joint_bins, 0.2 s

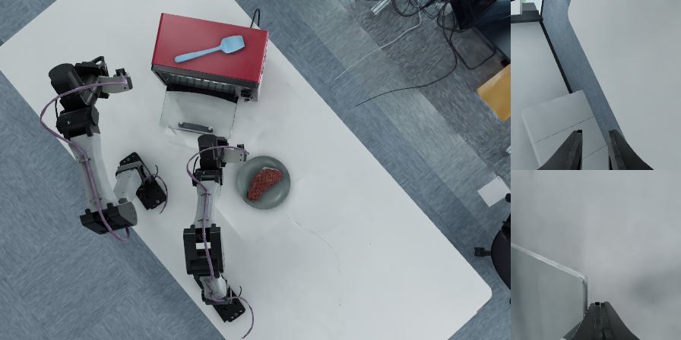R joints 58 121 74 -6 9 99, 298 189 33, 45 42 -79, -54 -57 -61, 0. L joints 70 60 66 -43 14 102, 149 510 308, 50 64 -58, -38 -44 -81, 15. Camera 286 -36 1358, 3 6 -100, 81 -58 0

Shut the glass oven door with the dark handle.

127 129 146 107 126 126 0 128 128 128 128 128 128 43
